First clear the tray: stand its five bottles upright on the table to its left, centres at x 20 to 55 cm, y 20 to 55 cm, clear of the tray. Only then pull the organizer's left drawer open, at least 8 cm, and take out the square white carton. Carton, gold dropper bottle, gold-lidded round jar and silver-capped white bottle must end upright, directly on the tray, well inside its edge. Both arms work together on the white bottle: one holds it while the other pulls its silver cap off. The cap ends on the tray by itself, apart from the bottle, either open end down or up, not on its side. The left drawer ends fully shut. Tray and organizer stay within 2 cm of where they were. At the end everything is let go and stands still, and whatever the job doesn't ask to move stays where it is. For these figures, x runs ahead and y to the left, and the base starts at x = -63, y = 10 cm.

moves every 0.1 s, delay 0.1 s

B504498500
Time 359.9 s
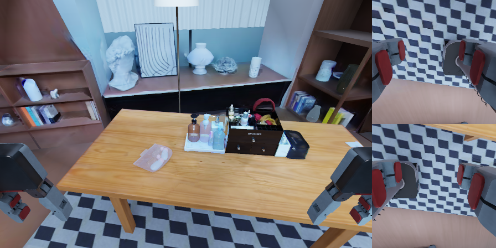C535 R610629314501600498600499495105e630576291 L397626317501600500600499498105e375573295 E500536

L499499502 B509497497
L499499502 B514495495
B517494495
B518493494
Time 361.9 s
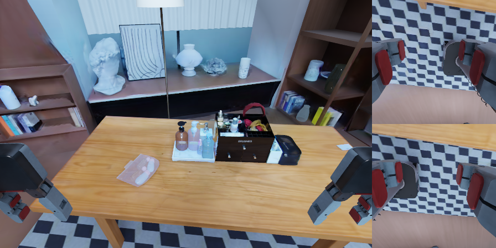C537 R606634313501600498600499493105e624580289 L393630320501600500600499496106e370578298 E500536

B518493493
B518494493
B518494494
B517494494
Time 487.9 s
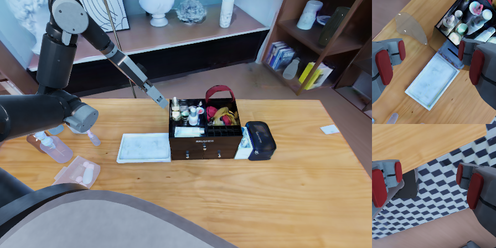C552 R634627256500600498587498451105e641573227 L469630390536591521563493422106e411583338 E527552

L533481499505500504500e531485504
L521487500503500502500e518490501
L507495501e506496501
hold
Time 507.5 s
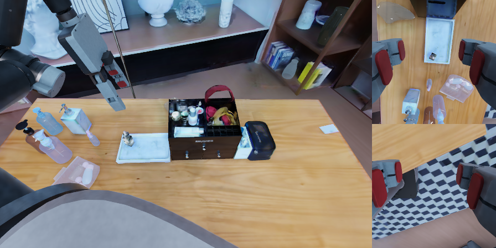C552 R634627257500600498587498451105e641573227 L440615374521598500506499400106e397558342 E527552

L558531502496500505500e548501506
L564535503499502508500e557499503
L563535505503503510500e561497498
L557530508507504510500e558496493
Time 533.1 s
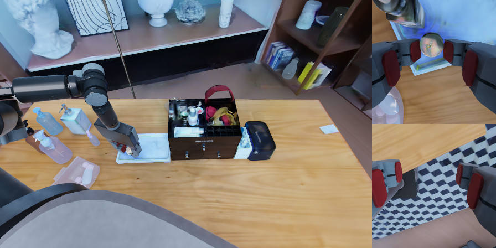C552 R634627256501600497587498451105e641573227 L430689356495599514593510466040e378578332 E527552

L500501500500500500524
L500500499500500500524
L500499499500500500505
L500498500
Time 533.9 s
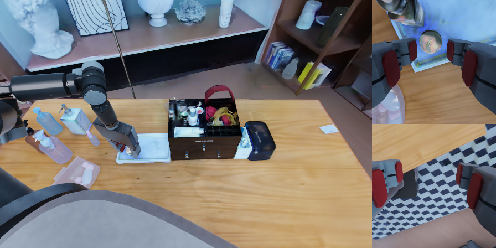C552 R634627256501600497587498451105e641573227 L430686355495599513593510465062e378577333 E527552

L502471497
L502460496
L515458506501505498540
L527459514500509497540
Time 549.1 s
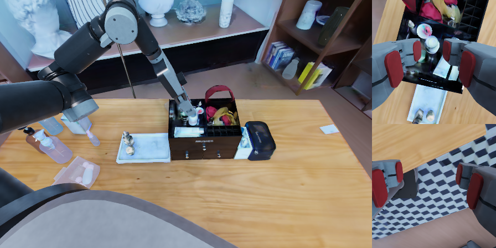C552 R634627256501600497587498451105e641573227 L502633377537592511526501403047e418571343 E527552

L503507501e504509497
L504509501e505510497
L504510500
L503510500
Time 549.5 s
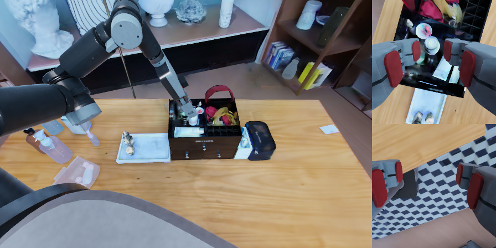C552 R634627256501600497587498451105e641573227 L503637377537592511527501404050e420573342 E527552

L504510501
L504510501
L503509501
L503509501
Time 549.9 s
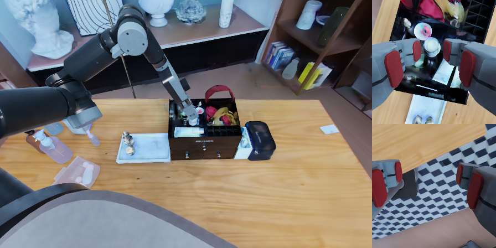C552 R634627256501600497587498451105e641573227 L505641378537592511527501404048e421575341 E527552

L502506500500500500477
L501502500500500500478
hold
L500501500
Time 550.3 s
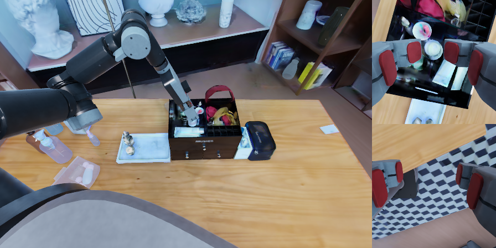C552 R634627256501600497587498451104e641573227 L505643378537592511527500404022e421576341 E527552

L500495500
L500488500
L500478500
L501469500
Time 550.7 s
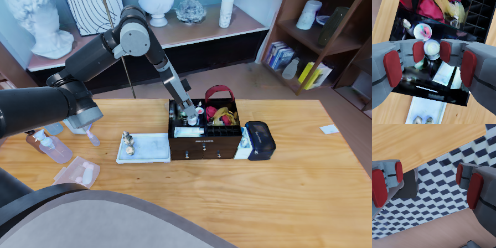C552 R634627256501600497587498451105e641573227 L505640378537592511526501404025e422574341 E527552

L501466501
L501466501
L504466488
L508465475
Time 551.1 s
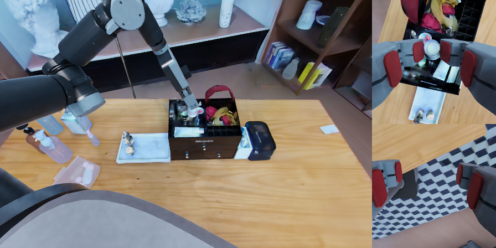C552 R634627256501600497587498451105e641573227 L505625376537592511527501404025e425565342 E527552

L509465471e519490496
L509465471e523490494
L511465470
L510465471
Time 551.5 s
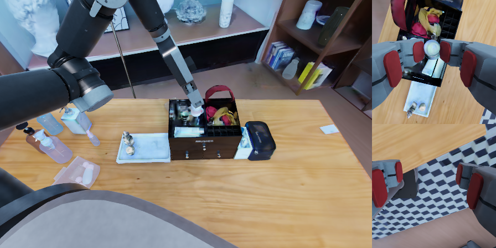C552 R634627256501600497587498451104e641573227 L509610364537592511527501404025e432559341 E527552

L505480484
L502495496e506501498
Le504504498
hold
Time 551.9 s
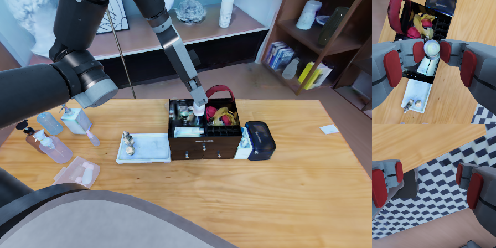C552 R634627256501600497587498451105e641573227 L510603358537592511527501404025e436554340 E527552

hold
hold
hold
hold
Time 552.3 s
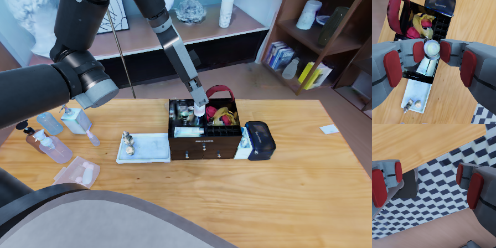C552 R634627256501600497587498451105e641573227 L510603358537592511527501404025e436555340 E527552

hold
hold
hold
hold
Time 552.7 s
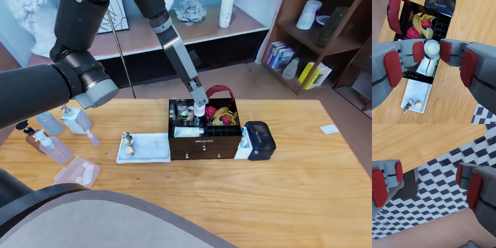C552 R634627256501600497587498451104e641573227 L510603358537592511527501404025e436555340 E527552

hold
hold
hold
hold
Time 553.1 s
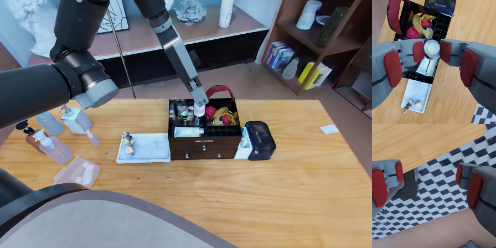C552 R634627256501600497587498451105e641573227 L510603358537592511527501404025e436555340 E527552

hold
hold
hold
hold
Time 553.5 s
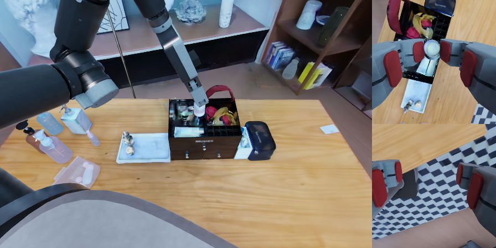C552 R634627256501600497587498451106e641573227 L510603358537592511527501404025e436555340 E527552

hold
hold
hold
hold
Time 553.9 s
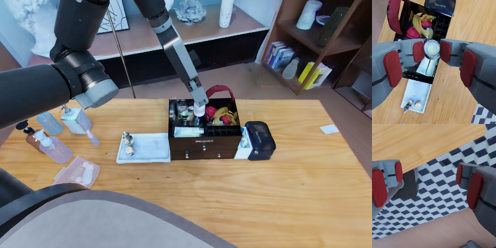C552 R634627256501600497587498451105e641573227 L510603358537592511527501404025e436555340 E527552

hold
hold
hold
hold
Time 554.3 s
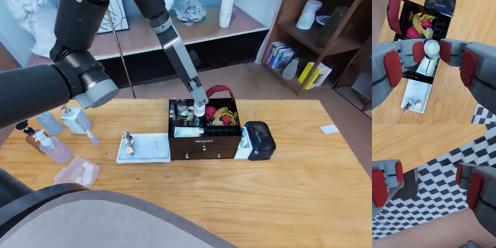C552 R634627256501600497587498451105e641573227 L510603358537592511527501404025e436555340 E527552

hold
hold
hold
hold
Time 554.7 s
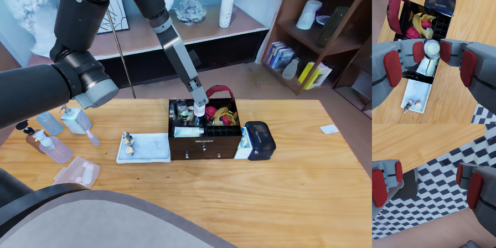C552 R634627256501600497587498451105e641573227 L510603358537592511527501404025e436555340 E527552

hold
hold
hold
hold
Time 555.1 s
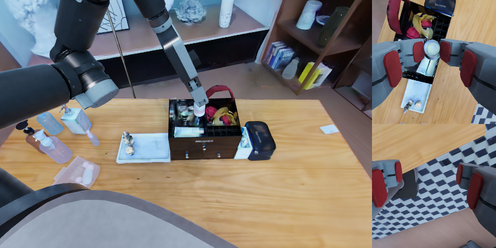C552 R634627256501600497587498451105e641573227 L510603358537592511527501404025e436555340 E527552

hold
hold
hold
hold
